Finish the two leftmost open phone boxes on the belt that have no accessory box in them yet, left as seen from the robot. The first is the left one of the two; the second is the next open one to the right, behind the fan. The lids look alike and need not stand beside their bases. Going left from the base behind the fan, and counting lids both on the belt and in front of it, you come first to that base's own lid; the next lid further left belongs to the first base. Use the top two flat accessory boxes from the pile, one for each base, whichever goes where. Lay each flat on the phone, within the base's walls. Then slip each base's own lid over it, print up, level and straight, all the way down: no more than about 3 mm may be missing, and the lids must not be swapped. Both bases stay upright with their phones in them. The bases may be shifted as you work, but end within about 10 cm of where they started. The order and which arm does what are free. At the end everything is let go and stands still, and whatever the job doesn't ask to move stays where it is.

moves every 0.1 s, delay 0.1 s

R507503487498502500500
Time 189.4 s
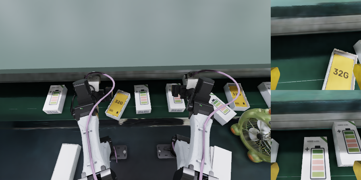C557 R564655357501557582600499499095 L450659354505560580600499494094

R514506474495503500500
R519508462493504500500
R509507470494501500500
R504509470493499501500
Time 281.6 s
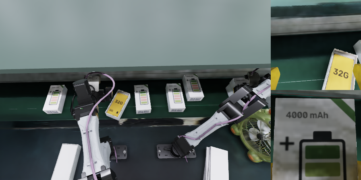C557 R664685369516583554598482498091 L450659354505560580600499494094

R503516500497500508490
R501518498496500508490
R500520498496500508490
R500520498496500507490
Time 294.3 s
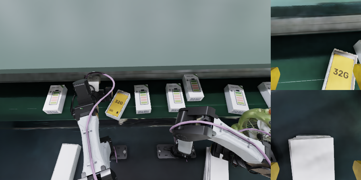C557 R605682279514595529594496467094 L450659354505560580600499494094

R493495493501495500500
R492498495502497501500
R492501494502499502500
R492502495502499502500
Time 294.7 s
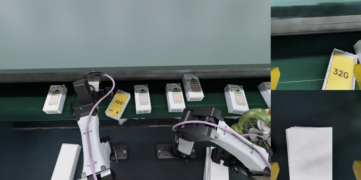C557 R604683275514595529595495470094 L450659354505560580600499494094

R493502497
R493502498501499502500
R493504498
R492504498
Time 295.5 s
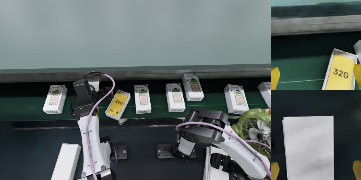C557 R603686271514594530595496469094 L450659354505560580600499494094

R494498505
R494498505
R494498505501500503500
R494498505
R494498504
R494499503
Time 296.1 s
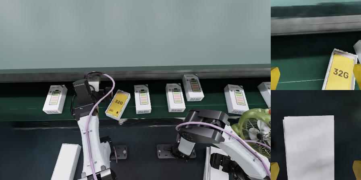C557 R602686271513594530595497469094 L450659354505560580600499494094

R496499502
R498499501
hold
hold
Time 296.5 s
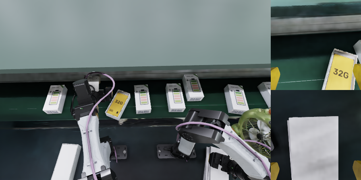C557 R601686272511594531595499469094 L450659354505560580600499494094

hold
hold
R502508501500500499500
R503514502500499498500
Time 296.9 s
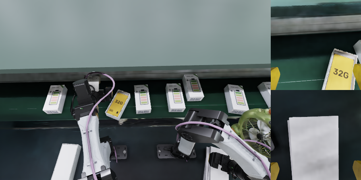C557 R601685272511594531595499469094 L450659354505560580600499494094

R504518502499499497500
R507516499499499496500
R509513497498499496500
R509511497498499496500
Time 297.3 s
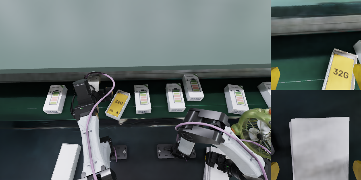C557 R600690273510594532595500470094 L450659354505560580600499494094

R508509497499499497500
R506509498
R505510498
R504512499501500499500
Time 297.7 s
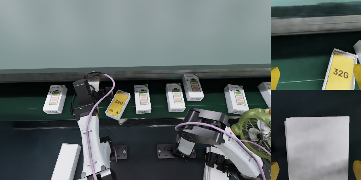C557 R600692273511595531595498470094 L450659354505560580600499494094

R504510499
R505507498
R505505498
R505504498
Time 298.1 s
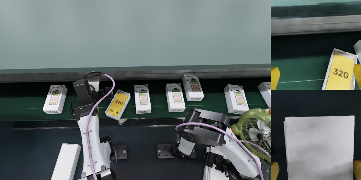C557 R600694273511594531595499470094 L450659354505560580600499494094

R504504499
R505504499
R504503499
R503502500
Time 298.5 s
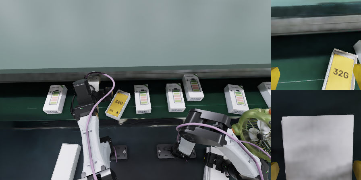C557 R600695273511595531595499470094 L450659354505560580600499494094

R502500500
hold
hold
hold
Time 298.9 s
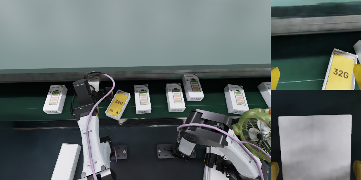C557 R601695273512594531595498470094 L450659354505560580600499494094

hold
hold
R500500500500500501460
R500500500500500501460
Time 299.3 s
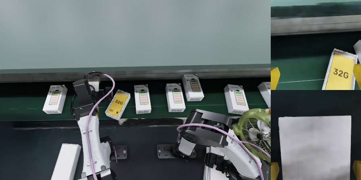C557 R601695273512594531595498470086 L450659354505560580600499494094

R500500500500500501460
R500500500500500501460
R500500500500500501460
R499500499
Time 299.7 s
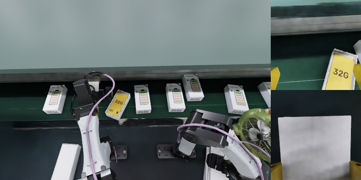C557 R601695273512594532595498470078 L450659354505560580600499494094

hold
R497487508 L495500500500498500500
R495475517499500502490 L489500500500496500500
R493466523 L485499500500494500500
R491466530497501501490 L479499499500492500500
R488473535497502503490 L475498498500490500500
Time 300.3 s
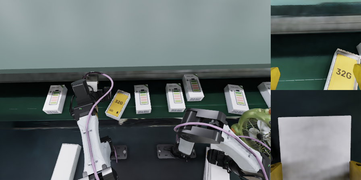C557 R601690278510594532596499473077 L447660354502560580600499498094

R485479540498503505490 L470496498501489500500
R488486525498505505490 L479495500501492501500
R489486524497507504490 L477493499502492501500
R490485527497506503490 L474491498502491501500
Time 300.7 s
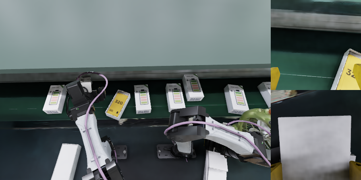C557 R597684290505595531597502476077 L440661352494562579600498509094

R491481536496504501490 L465489496503487502500
R494484523497506500490 L475489499503491502500
R495484522497508500490 L476490497503492502500
R493484525497508501490 L472489495503490502500
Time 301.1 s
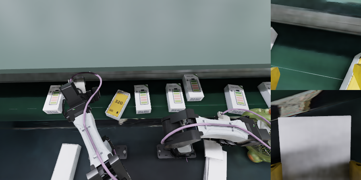C557 R594681301501596529597506477077 L432661350485562577598498520094

R490481535497505500490 L465489492503487502500
R495483524498506498490 L475489496503492502500
R492484521499509498490 L476489495502492502500
R489485523499509499490 L473489493502491502500
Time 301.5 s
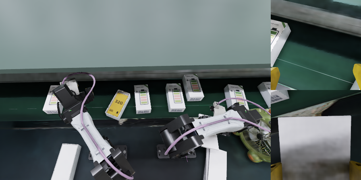C557 R590678311498596527597509477077 L423661347476562575595498531094

R483483532499506498490 L468489489502488502500
R490485523500507497490 L476491492502491502500
R488487520501509497490 L477491491502492502500
R484488520501509497490 L474490489502490502500
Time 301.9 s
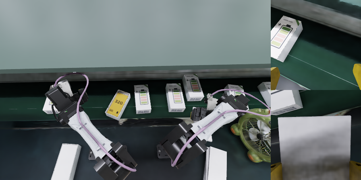C557 R584676320495597525597511477077 L416660343468562572591498542094

R475488527502506497490 L467490484502487502500
R485489520503507496490 L476490490502491503500
R485490517504509496490 L476490488502491503500
R481492516504510495490 L474490485502490503500
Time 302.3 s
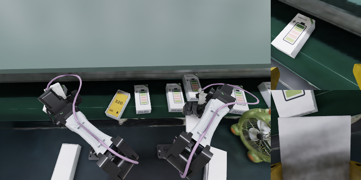C557 R574675326492597522596513477077 L408660339460562568586498552094

R471493520505507495490 L468490480502487503500
R481495516505508496490 L477490487502491503500
R482499513505511496490 L479490487502492503500
R478501512506511496490 L479490485502492503500
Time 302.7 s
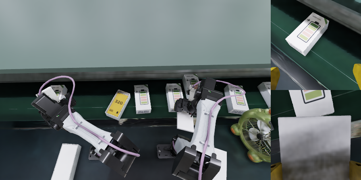C557 R564673330493597522596512476077 L401660333453562563579498561094

R468502514507508496490 L474490480501489503500
R480499513508509497490 L480490487501493503500
R482499514508511497490 L484490491501495503500
R478500515509512497490 L486490491501495503500
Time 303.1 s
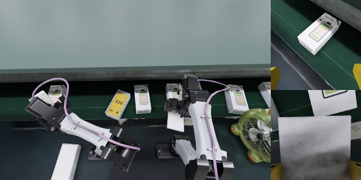C557 R553675331494597522597511476077 L396660327447562558573498569094

R467501516509509497490 L485491489501494503500
R478500515509510498490 L488491492501495503500
R479500518509512499490 L491491496501497503500
R475500519510512499490 L493491498501499503500
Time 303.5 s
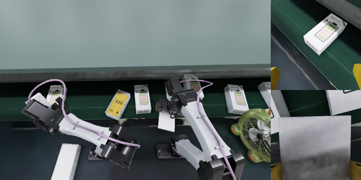C557 R542676332496597522596509475077 L393659325444562556570498572094

R464501519510509499490 L493491499501499503500
R475499518510509500490 L494491499
R475497520511510500490 L494491500
R471495522512510501490 L495493500
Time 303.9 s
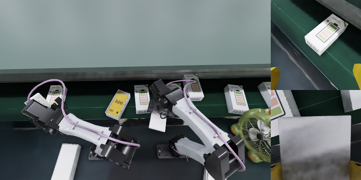C557 R532679332498598522597507475077 L393659324444561555569498572094

R460496522512508501490 L497496500
R469491523513508503490
R467489525514509504490
R464489525514509504490
